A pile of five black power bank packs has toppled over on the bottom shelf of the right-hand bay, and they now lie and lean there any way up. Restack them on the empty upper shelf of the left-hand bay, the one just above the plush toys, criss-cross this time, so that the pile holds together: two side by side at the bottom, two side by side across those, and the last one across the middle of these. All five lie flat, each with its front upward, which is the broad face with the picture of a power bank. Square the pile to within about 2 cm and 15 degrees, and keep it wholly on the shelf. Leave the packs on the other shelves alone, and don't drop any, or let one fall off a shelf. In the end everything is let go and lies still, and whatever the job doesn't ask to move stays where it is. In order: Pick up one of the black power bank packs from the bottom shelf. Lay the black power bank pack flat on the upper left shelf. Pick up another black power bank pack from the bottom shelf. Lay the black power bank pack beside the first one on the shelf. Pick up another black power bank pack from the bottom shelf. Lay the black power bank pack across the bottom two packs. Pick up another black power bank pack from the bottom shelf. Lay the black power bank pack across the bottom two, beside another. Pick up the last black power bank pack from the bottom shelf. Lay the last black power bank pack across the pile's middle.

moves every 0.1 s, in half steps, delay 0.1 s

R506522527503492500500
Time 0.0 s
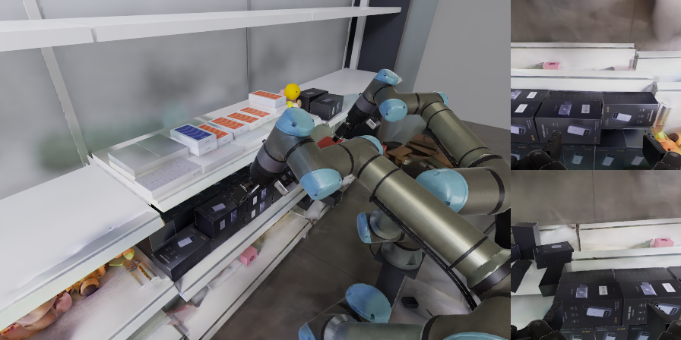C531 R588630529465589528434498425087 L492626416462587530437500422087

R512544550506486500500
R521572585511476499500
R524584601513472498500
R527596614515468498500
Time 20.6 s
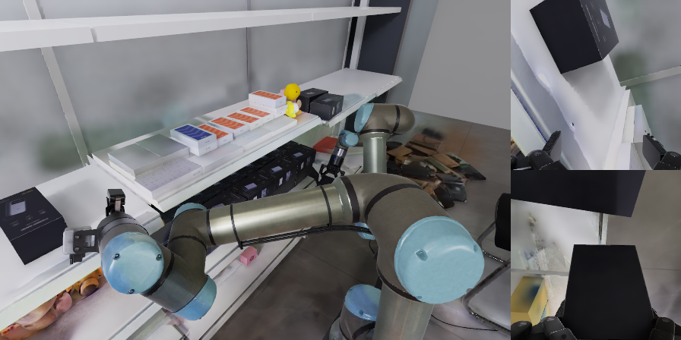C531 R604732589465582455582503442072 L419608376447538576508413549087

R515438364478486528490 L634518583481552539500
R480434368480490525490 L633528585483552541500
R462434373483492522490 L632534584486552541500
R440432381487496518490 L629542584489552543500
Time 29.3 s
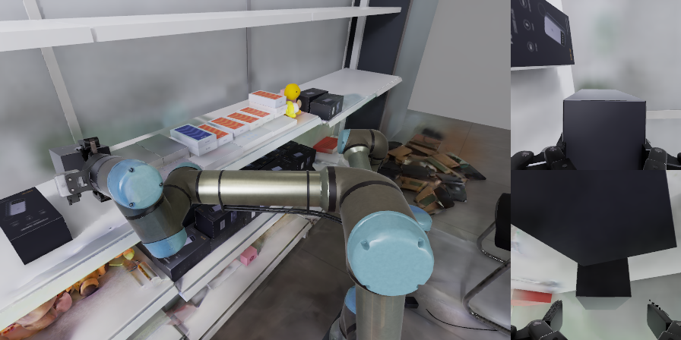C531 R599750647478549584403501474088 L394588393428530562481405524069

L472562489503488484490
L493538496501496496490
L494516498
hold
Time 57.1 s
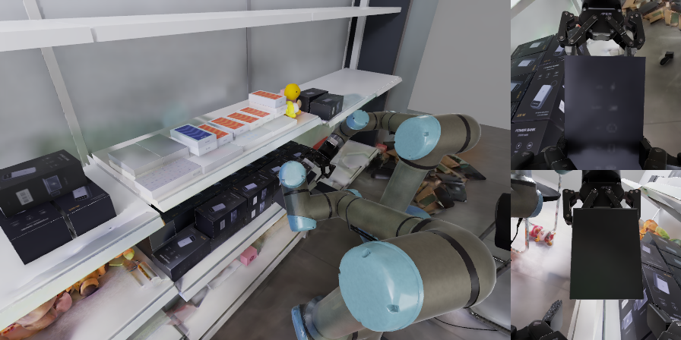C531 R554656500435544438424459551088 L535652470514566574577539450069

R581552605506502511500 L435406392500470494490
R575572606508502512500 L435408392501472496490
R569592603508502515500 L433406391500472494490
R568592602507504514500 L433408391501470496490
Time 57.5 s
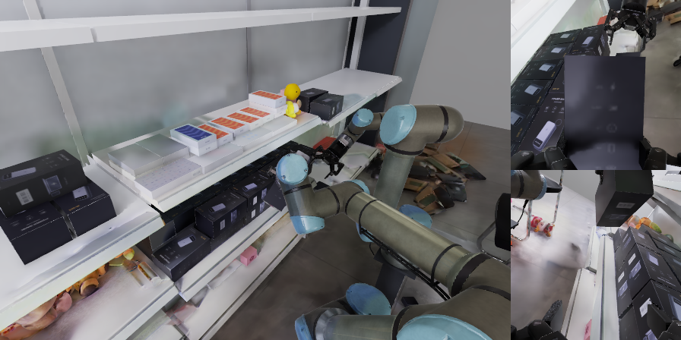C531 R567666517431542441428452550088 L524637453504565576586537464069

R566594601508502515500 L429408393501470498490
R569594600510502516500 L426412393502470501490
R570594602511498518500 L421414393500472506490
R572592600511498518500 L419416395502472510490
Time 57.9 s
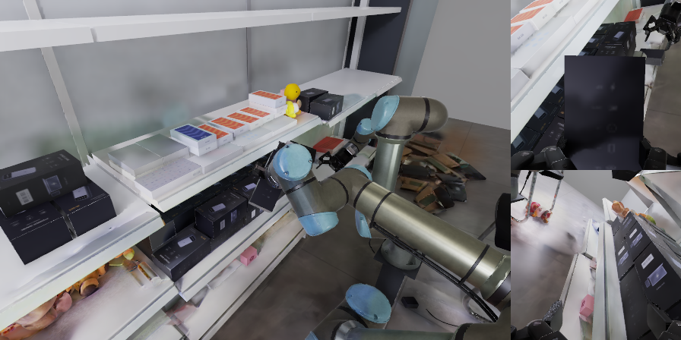C531 R581685538426538445435441548088 L509618430487565575591537484069

R572590600513496519500 L414418398501472517490
R576590599513494522500 L410422400501472520490
R577590600514492523500 L404424400500472524490
R579590598514490526500 L400426402502472528490
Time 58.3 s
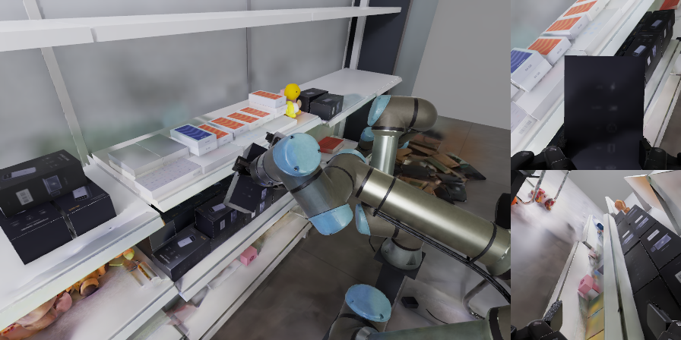C531 R595702557423532445442429540088 L492604411466562571588548500069

R577588597516490527500 L396428403501472535490
R578588596516488527500 L392432405500474540490
R580588594519490527500 L388436407497474543490
R580592594519492527500 L384438408499476544490
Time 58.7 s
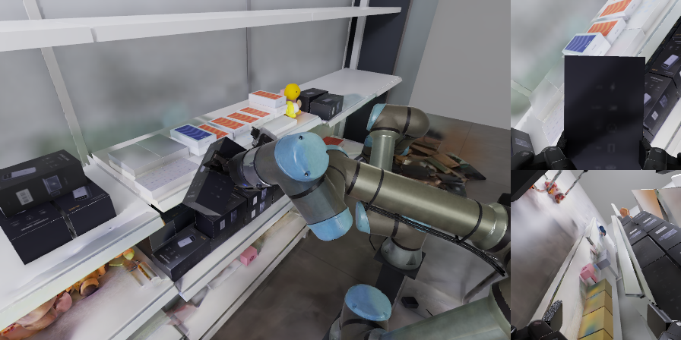C531 R609718575422525442453416528088 L472591393441550563572568514069

R580594591519500527500 L377446413497478546490
R578598590517502526500 L371452419497482546490
R576600586517510526500 L365464429494488546490
R574602586520512526500 L360472435493492544490
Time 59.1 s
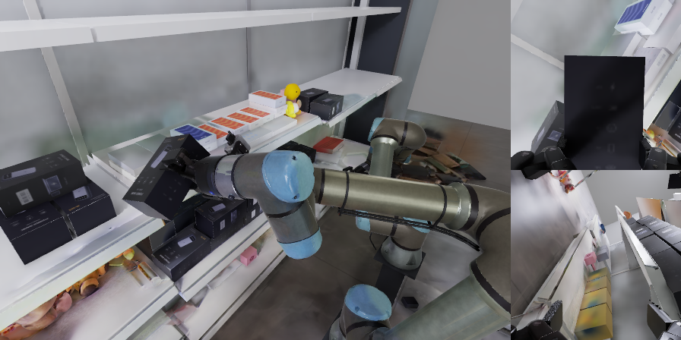C531 R622733590419519445466408519088 L451582380423533555550584520069

R573604583519520527500 L354492449489500543490
R573608583520522526500 L350506462487506542490
R573610580517526526500 L350524477484514539490
R572612579517526526500 L349534487481518537490
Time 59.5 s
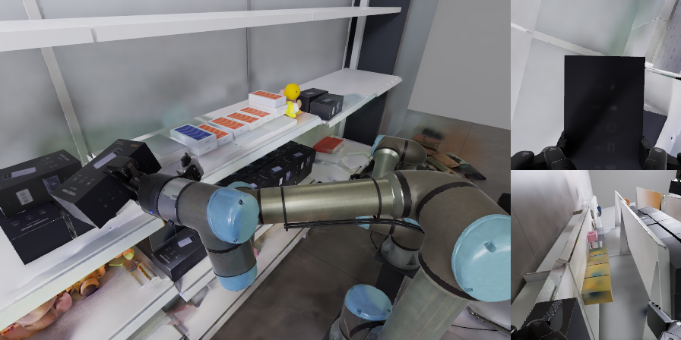C531 R638755607409509460486401508088 L421581370417512554522597512069

R560598568516524524500 L361538492481518534490
R548586558514520520500 L372540494484516531490
R510552528508512512500 L419544495490512520490
R481530507503506505500 L454552497495506512490
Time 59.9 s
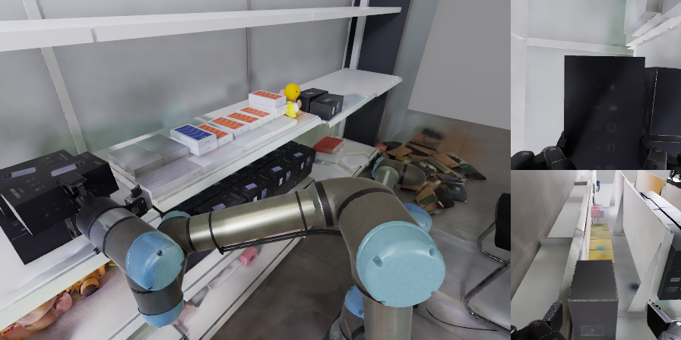C531 R647769618404501472499400501088 L399588369421503561505600501069

R474506493 L489534498
R489500501 L494516500
hold
hold
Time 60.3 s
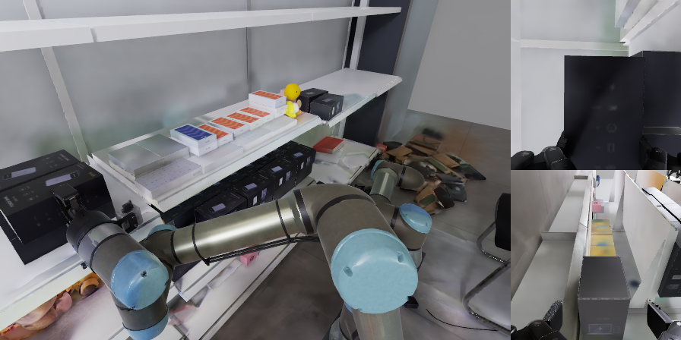C531 R644771618404499473501400500088 L396593368422501562502600500069

hold
hold
R476498494 L493504508
R452496487499498502500 L485510514
R431494482 L480512517500502500490
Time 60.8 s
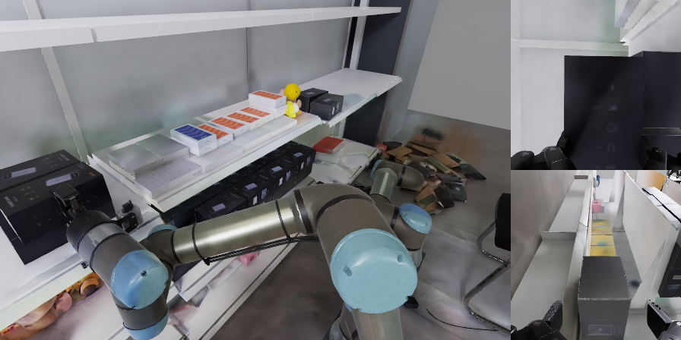C531 R640771616404499473501400500088 L395594370422502562502600500069

R428496482 L480512517
R437496484 L481510515
R450498488 L480512517
R463498491 L486506509500502500519
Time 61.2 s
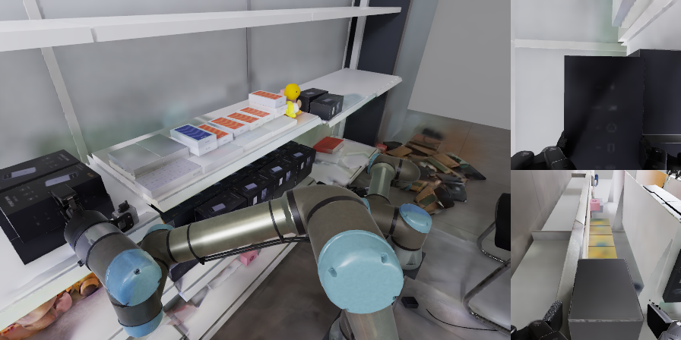C531 R628771613404498472501400501088 L391596372422501563502600500069

R467498492 L493504505498502499519
R481498497502500501460 L499504502498500499519
R493498499502500501460 L500502500500500500515
R500498500500500500460
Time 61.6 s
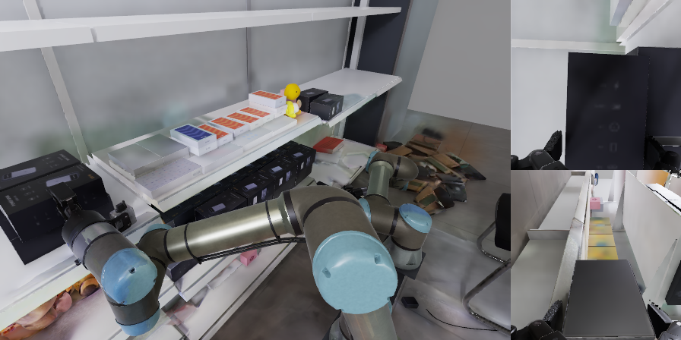C531 R624770612404498472502400500080 L390597373423502563502600499087

R498502499500500500460
R500502500500500500460
R502500501500500500460
R500500500500500500460
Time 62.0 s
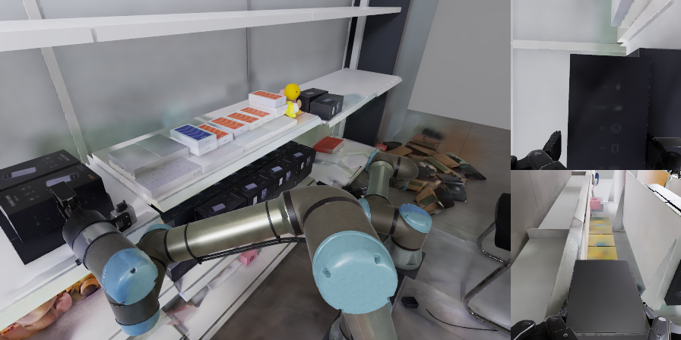C531 R624770612404498472502400500068 L391596373423502564502600500087

hold
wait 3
L520500483
L539500468
L551498460
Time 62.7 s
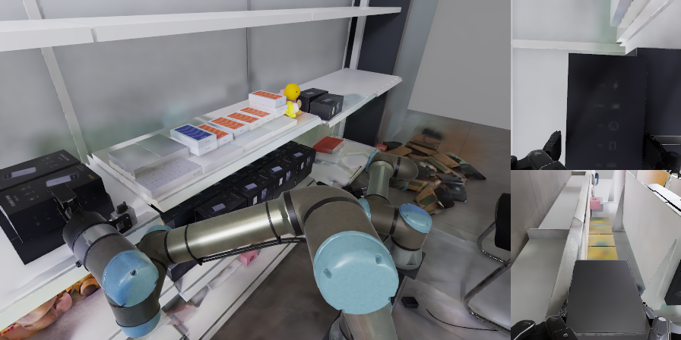C531 R624770612404498472502400500068 L392597372423502564502600500087

L546496466
L528498480
L512496492
L502496501
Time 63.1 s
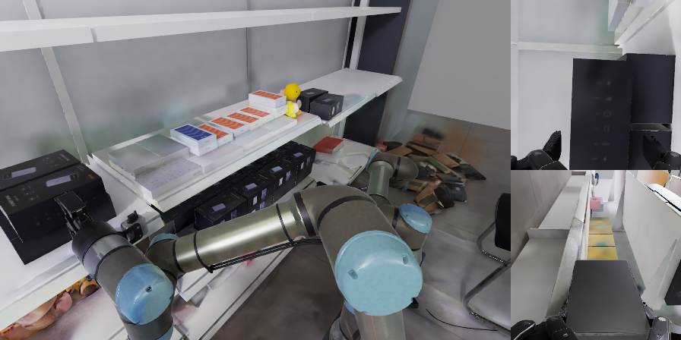C531 R624770612404498472502400500068 L399597366423502564502600500087

L502496501
L502496501
L502496501
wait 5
R507478501 L526492486500498497500
R516454503 L549484471501496496500
R513426467515498516490 L573498495510482477500
